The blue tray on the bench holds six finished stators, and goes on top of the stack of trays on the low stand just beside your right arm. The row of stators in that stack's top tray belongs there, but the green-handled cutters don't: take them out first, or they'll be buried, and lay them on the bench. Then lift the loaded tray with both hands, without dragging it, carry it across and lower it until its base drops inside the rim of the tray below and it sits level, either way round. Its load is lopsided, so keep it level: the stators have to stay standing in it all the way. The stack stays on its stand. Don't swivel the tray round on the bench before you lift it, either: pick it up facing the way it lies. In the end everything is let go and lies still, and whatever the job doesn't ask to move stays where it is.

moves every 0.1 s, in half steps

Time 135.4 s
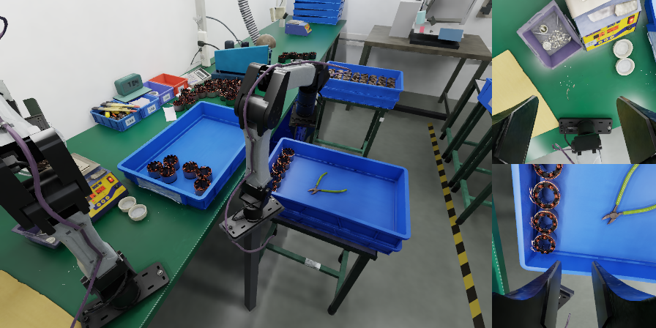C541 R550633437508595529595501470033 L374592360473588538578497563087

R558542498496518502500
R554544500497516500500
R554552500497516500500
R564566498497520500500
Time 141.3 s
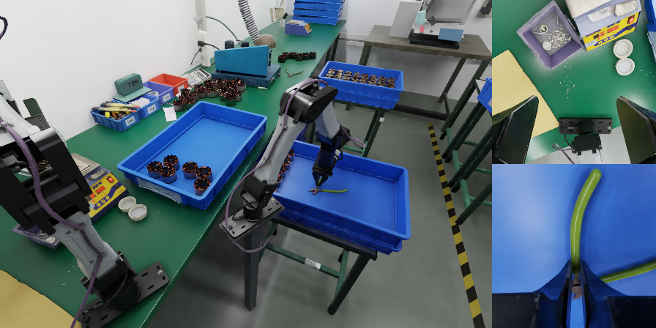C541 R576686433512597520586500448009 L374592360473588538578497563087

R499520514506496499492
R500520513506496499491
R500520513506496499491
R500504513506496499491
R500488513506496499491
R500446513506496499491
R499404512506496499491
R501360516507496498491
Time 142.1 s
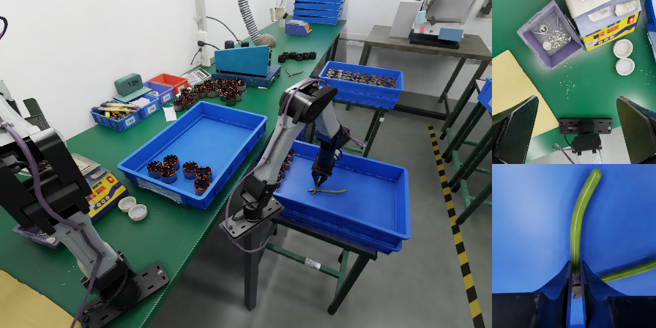C541 R574684431510598518586501448009 L374592360473588538578497563087

R511320523510496493491
R517350527512496491491
R507368520510496493491
R492386507504496501491
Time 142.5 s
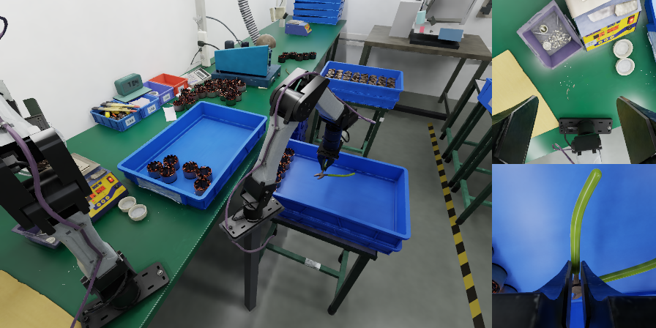C541 R577666434513597521586500448009 L374592360473588538578497563087

R486400502
R496402509507496498491
R499418514509496494491
R499436514509496494491
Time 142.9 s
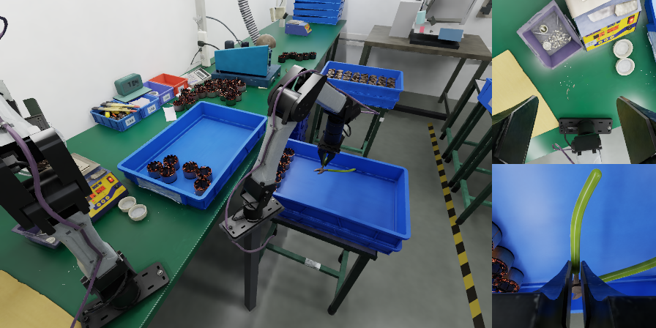C541 R576659433510598519586501448009 L374592360473588538578497563087

R502448514509496494491
R504450518510496493491
R507450520512496491491
R509450522513496490491
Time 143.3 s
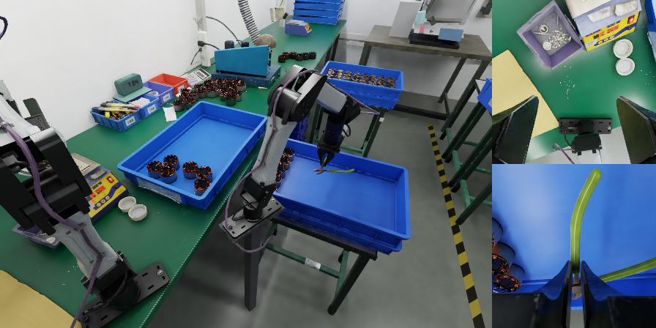C541 R575659432509598518586501448009 L374592360473588538578497563087

R509450522513496490491
R509450522513496490491
R509450522513496490491
R509450522513496490491
R509454519512496491491
R508468516509496494491
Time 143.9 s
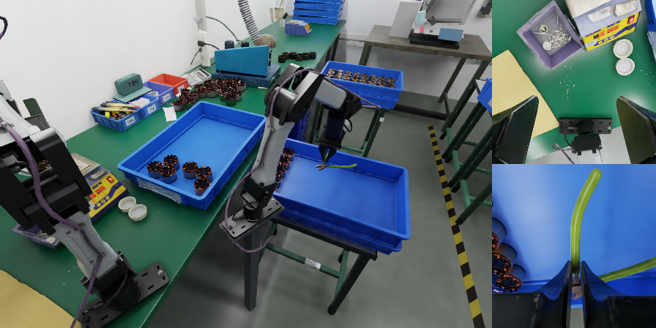C541 R576654433512597521586500448009 L374592360473588538578497563087

R503486510
hold
R496502502
hold
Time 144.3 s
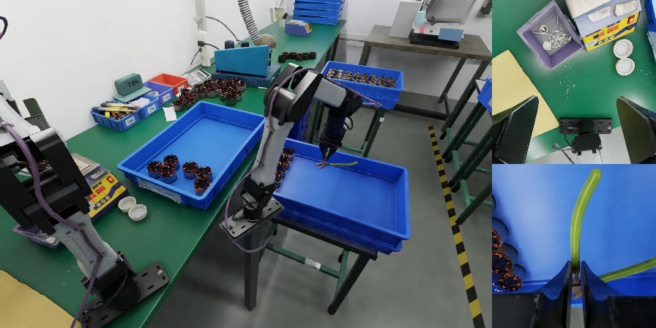C541 R576652434513596523586500449009 L374592360473588538578497563087

hold
R500502503
R500502503
hold
R500502503
R500502503
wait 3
R486496502
R470490503500498500491
R443478503500494500491
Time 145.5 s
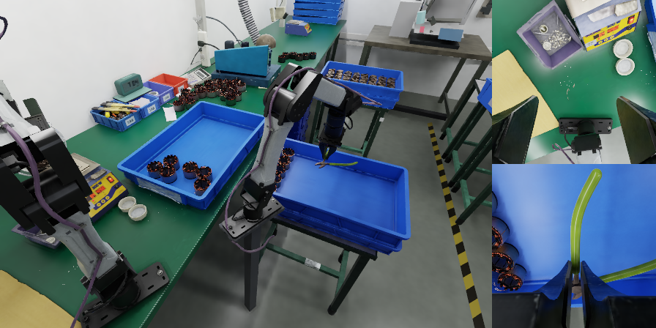C541 R575651435513596524587500451009 L374592360473588538578497563087

R416470503500492500491
R400470498498492503491
R398474494496494505491
R401480489494498505491
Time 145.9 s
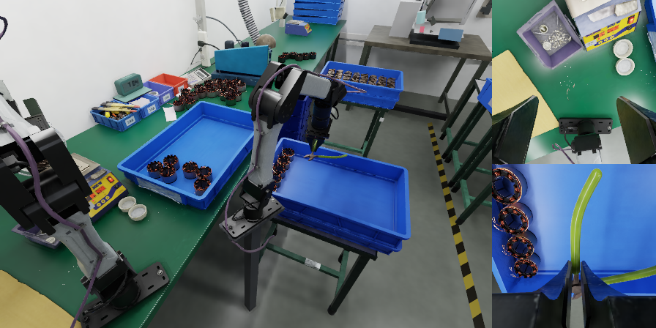C541 R562644437512595528591500459009 L374592360473588538578497563087

R400484484492498507491
R424492481491502506491
R424494481491502506491
R421494482490502503491
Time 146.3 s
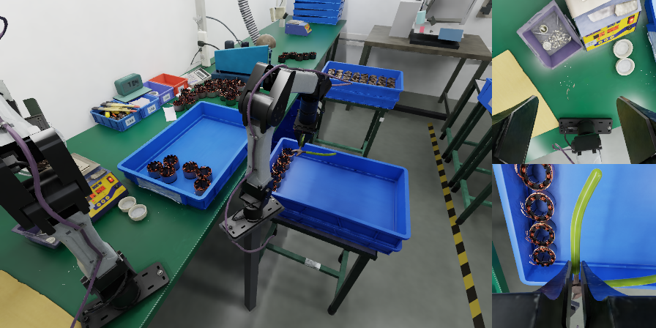C541 R550639439510595529593502463009 L374592360473588538578497563087

R409490482490500503491
R427492481490502503491
R432494477489504502491
R429500478489504502491
